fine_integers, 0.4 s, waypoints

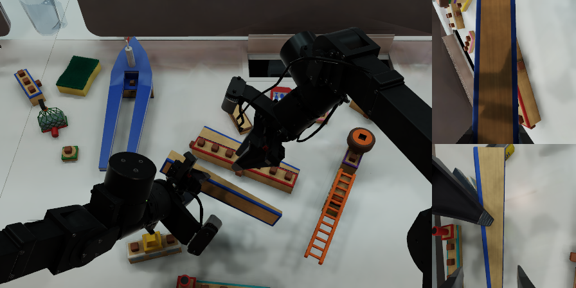R 353 -40 172, -20 64 -74, 91 -16 -38, 41. L 331 29 124, 61 -59 -53, -30 45 -84, 31. Camera -3 -8 719, 57 2 -82, 3 -100 0
35282,-4018,17195,-19576,-14389,-3006,4060,33050,2917,12397,-8200,22884,-12040,3114

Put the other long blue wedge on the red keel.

34992,-4216,17386,-19691,-14373,-2928,4010,33360,2846,12955,-8319,22727,-12278,0
